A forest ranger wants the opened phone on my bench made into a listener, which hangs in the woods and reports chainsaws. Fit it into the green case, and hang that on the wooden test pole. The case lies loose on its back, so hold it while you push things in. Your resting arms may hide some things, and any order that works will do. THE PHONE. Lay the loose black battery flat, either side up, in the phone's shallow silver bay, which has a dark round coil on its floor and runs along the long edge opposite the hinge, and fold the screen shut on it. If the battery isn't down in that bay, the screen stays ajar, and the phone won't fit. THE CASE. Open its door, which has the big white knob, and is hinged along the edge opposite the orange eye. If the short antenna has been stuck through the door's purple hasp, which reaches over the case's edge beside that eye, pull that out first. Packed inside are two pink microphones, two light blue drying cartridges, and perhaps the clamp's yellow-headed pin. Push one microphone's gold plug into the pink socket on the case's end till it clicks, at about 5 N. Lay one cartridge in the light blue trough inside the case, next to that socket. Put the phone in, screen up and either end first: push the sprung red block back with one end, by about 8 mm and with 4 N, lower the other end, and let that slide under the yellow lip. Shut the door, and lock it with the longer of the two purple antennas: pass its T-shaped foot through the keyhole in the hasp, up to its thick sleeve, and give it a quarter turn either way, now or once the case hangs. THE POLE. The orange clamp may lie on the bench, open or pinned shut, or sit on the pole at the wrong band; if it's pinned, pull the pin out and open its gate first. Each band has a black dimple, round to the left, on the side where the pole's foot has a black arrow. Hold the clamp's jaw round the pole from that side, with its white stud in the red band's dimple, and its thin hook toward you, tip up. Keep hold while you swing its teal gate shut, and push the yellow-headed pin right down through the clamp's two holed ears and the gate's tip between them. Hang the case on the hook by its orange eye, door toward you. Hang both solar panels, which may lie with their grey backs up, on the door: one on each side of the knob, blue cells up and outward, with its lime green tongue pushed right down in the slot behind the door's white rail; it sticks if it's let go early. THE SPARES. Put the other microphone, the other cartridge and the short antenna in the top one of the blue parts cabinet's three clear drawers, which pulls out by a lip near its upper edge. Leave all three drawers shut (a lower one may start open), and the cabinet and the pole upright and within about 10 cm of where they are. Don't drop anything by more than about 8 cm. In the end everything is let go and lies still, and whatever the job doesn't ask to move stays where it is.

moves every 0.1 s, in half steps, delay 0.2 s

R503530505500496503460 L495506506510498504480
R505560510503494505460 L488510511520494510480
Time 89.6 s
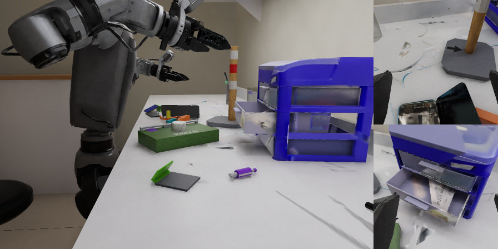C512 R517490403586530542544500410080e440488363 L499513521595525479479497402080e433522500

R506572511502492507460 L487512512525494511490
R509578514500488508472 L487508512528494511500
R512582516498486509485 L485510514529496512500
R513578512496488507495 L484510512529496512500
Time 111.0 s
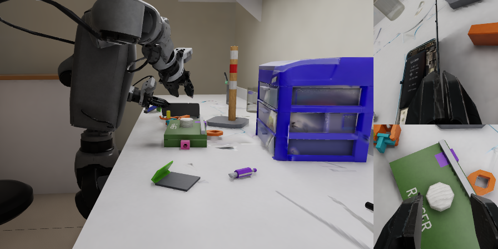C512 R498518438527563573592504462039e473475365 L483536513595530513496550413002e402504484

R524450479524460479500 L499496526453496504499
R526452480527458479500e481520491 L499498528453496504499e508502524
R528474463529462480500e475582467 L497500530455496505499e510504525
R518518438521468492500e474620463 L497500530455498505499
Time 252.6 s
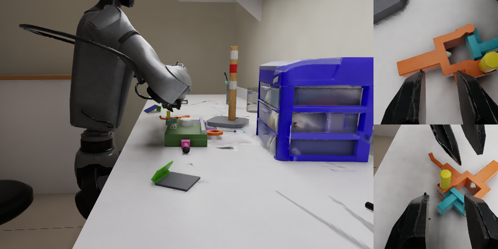C512 R484534481479546586597501524028e491508395 L489539498556570456427517434025e418496514

R502500510 L471504512483482498500
R502494504 L470504513480480498500
R500492506 L482500511489488498500
R500492506 L486500509493490499500
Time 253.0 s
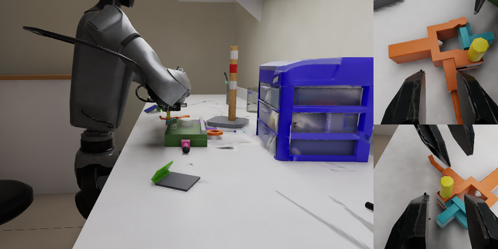C512 R484536484477546586597501525029e491509399 L484540499560565454433510426025e413498510

R502492504 L485500508493490499500
R502494504 L482502508492488500500
R500496503 L482502508492490500500
L482502508492490500500
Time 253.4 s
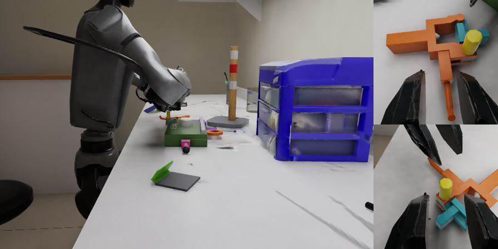C512 R484536485477546586597500525029e491509399 L482541500564561453438505422025e410498507

L482502508492490500500
L486502506494490500500
L492500506497494500500
L496500504
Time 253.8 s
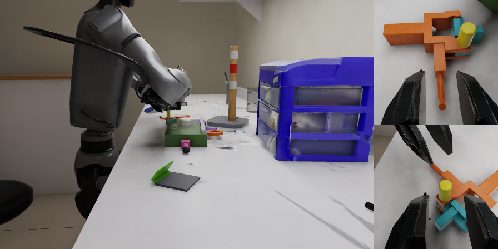C512 R484535485477545586597499526028e491509400 L479541501566558453442500419025e408498504

L498500506
L498500506
L498500506
L497500503
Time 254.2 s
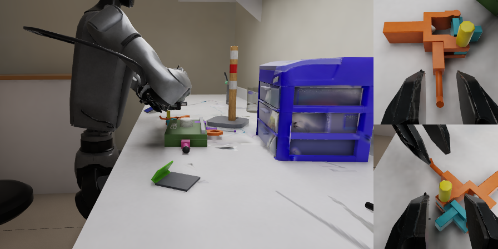C512 R484535485477545586597499526028e491509400 L478541501567557453442500418025e407498504

L499500501
hold
hold
hold
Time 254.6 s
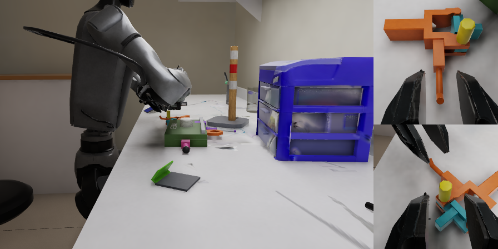C512 R484535485477545586597499526028e491510400 L478541501567558453443500418025e408498504

R498510511500504500500 L509514492
R497520519500506500500 L519524488
R498524520499506499500 L519530485
R501524514 L512530489
R498518511 L511526491
R498514511499502501500 L509522492
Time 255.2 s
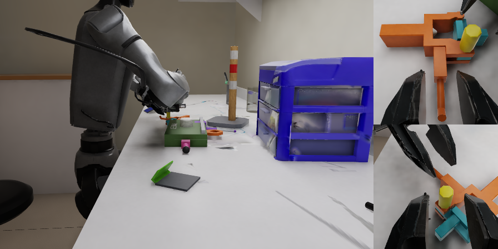C512 R483538489480545587597498524028e490511403 L481544499567557453443500418025e409501504

R498512509 L507520493
R498512506 L504516496
R498510506 L507516495
R496510507 L507518495
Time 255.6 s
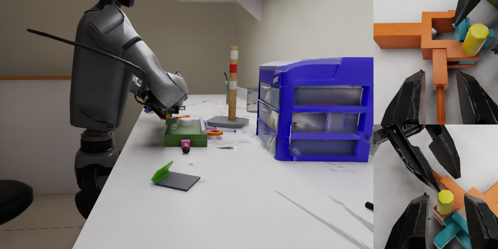C512 R483540491480546587597499523028e490512405 L483547497567557453443499418025e411503504

R496508507 L507516495
R497506503 L503512497
R497504500 L501508499
L501506499
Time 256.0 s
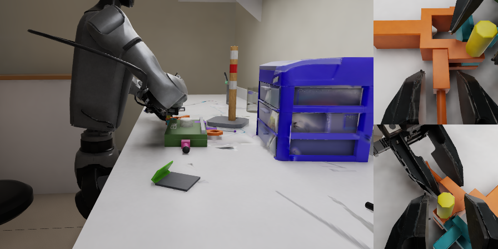C512 R483541492480546587597499523028e489512406 L484549497567557453443499418025e412504504

L501504499
R499502499499502501472 L501502499500500500475
R499502499500502500472 L501502499500500500475
R499502499500500500485 L501502499500500500489
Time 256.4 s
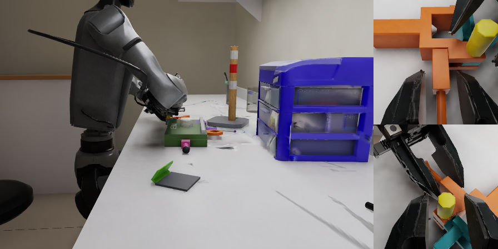C512 R483541492480546587597499523022e489512406 L484549497567558453443499418018e412504504

R497500500500500500489 L499502499501500501489
R500500500500500500489 L499502499501500501489
R500500500500500500489
hold
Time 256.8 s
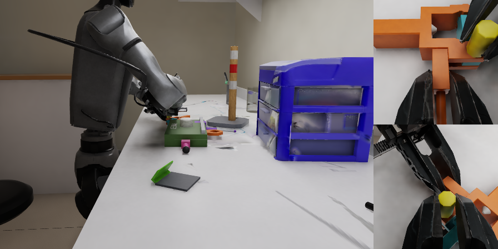C512 R483541492481546587598499522012e489513406 L484549497567558453443500418012e412504504

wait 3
R500492500
R500486500
R500480500
R500476500
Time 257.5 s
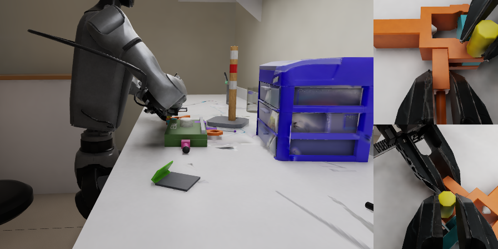C512 R483541492481546587598498522012e489512406 L484549497567558454443500418012e412504504

R500476500
R501474501
R501472501
R501468501
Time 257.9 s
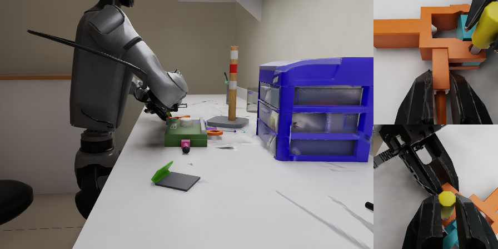C512 R483537492481546587598498522012e490511406 L484549497567558454443500418012e412504504

R503478500
R504490498
R506496500
R506498500
